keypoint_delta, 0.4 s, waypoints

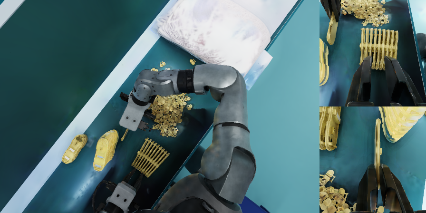R -86 726 50, -31 81 -49, -90 -9 42, 4. L -65 695 -108, 47 53 71, 84 -2 -54, 17. Camera 759, 0 99 13, 100 0 0

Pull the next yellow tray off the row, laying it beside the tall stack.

R499498502496499502504500498 L500493497505497499498496505
